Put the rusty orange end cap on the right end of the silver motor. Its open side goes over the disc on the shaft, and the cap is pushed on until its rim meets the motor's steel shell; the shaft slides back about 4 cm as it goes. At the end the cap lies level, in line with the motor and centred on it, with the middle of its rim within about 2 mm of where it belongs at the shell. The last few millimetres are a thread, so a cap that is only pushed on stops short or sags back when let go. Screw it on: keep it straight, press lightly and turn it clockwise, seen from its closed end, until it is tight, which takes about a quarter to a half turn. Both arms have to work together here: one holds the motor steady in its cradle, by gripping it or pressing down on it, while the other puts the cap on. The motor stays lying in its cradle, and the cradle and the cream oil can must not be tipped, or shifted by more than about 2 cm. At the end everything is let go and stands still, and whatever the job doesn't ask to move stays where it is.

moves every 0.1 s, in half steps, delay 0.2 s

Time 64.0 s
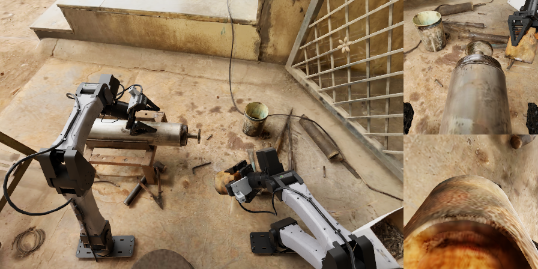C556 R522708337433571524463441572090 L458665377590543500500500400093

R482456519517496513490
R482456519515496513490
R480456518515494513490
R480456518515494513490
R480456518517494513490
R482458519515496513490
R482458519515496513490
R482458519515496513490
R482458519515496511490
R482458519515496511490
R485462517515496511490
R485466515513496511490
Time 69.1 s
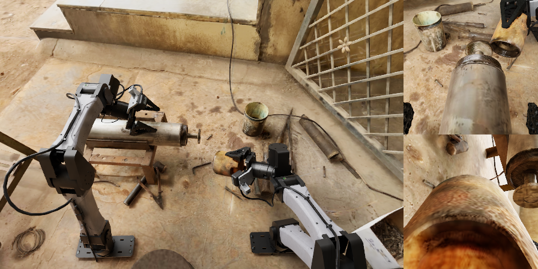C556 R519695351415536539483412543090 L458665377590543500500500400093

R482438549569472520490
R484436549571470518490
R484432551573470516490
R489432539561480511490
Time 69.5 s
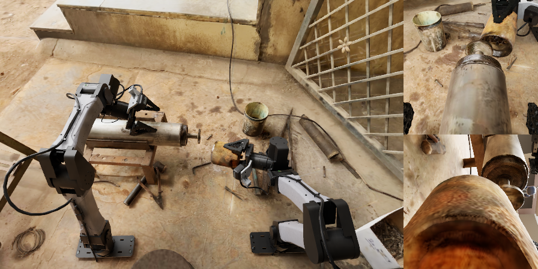C556 R517692359408519534488403523090 L458665377590543500500500400093

R491432537561484509490
R493442534555486509490
R495460538546486506490
R499476534532496505490
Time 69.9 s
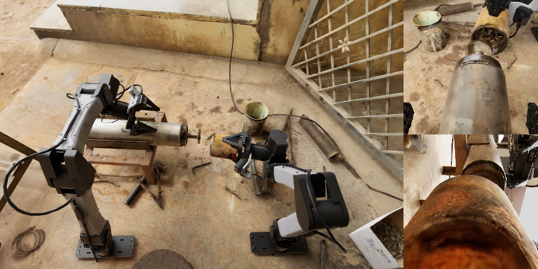C556 R515686364403506523493400499090 L458665377590543500500500400093

R501478532526502504490
R501482532522504504490
R501486540518506504490
R502490546516510505490
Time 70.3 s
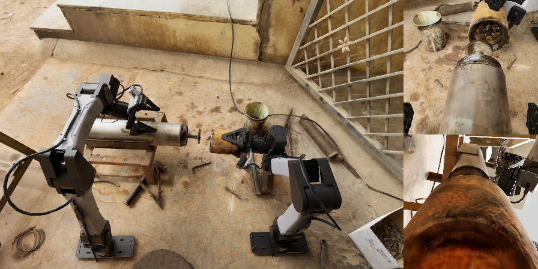C556 R513683366401501512497402482090 L458665377590543500500500400093

R502494548512512505490
R502496550509514507490
R502494546503518506490
R504494545499524508490
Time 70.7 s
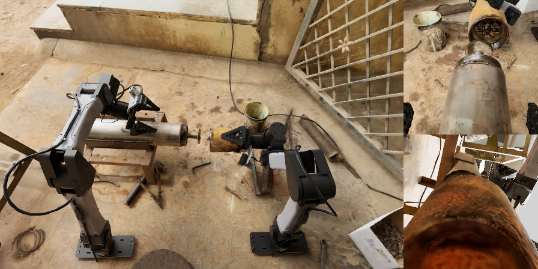C556 R513682367400500502499404471090 L458665377590543500500500400093

R505494541495526508490
R504496545491528507490
R504500549489530509490
R504500551487532509490
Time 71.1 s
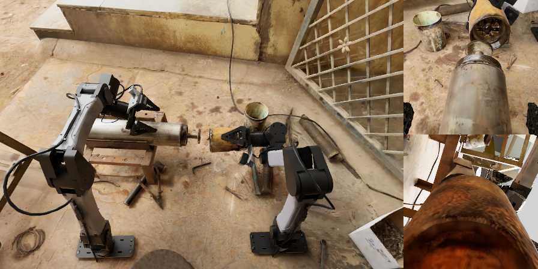C556 R513681367400500498501406465090 L458665377590543500500500400093

R506500553487534509490
R505500555485534509490
R503500554485534509490
R503500554485534509490
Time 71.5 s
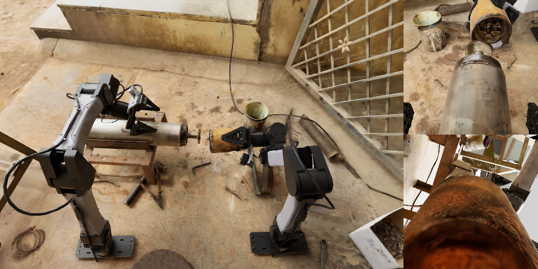C556 R513681366400500497501407464090 L458665377590543500500500400093

R503500554485534509490
R503500554485534509490
R503500554485534509490
R503500554485534509490
R504500552487534509490
R504498549491532509490
R504498545493530507490
R504498543493528507490
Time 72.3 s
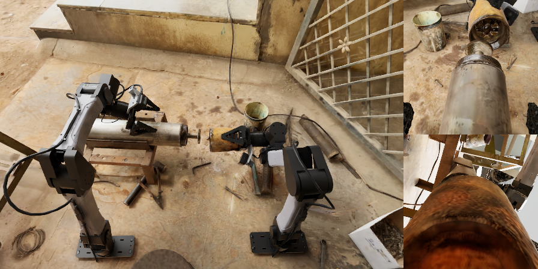C556 R513682367400500499500406467090 L458665377590543500500500400093

R504498543493526507490
R505498541493526507490
R505498541493526507490
R505496541493526507490
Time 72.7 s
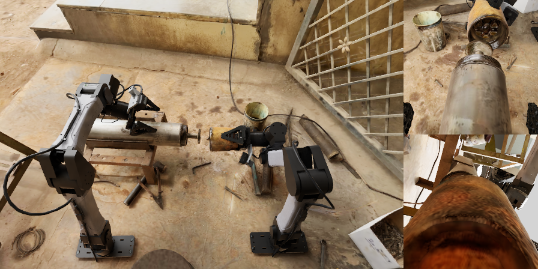C556 R513682368400500500500405467090 L458665377590543500500500400093

R505496541495526508490
R505496541495526508490
R505496541495526508490
R505496541495526508490
R503496540497526508490
R503494540497526508490
R495492540501522508490
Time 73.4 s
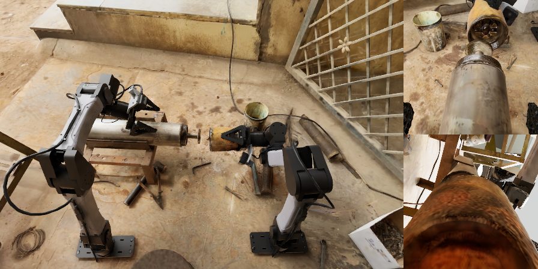C556 R513682368400500500500405469090 L458665377590543500500500400093

R487490539505520508490
R481488538509518509490
R481484536511516509490
R479484538511520509490
R480486540511524509490
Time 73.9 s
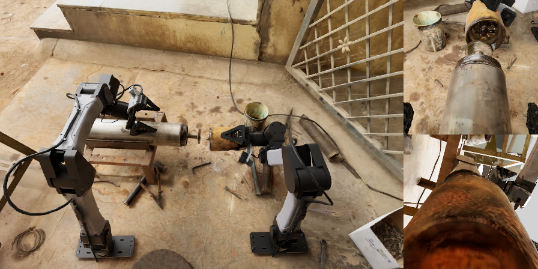C556 R512683369400500499500405468090 L458665377590543500500500400093

R480490544509528509490
R484492547507530509490
R486492547503528508490
R490492543501528508490
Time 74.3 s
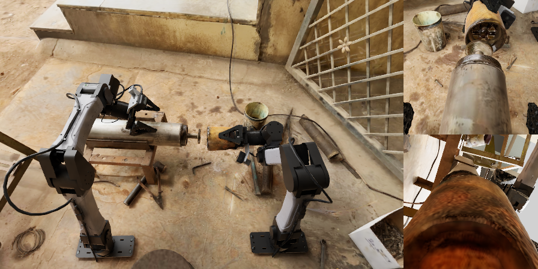C556 R510682369400499498501407464090 L458665377590543500500500400093

R492490542501526508490
R493490540501524508490
R493490538501522508490
R493492536501522508490
